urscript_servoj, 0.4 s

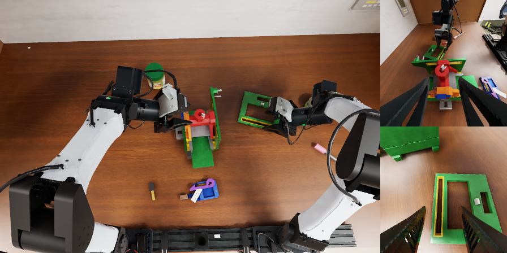R joints -17 118 71 -43 -45 -91, 374 -241 31, 21 67 -71, 96 -30 0, 61. L joints -12 97 67 -33 56 61, 339 37 180, 9 -87 -48, -100 -7 -5, 51. Camera 67 31 785, 36 0 -93, -2 -100 -1
servoj([-0.3014, 2.0675, 1.2319, -0.7481, -0.7828, -1.5920]) # right
rq_move(94) # right
servoj([-0.2076, 1.6920, 1.1741, -0.5686, 0.9782, 1.0636]) # left
rq_move(122) # left

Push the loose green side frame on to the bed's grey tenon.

servoj([-0.2779, 2.0832, 1.1967, -0.6914, -0.7885, -1.5455]) # right
rq_move(92) # right
rq_move(120) # left
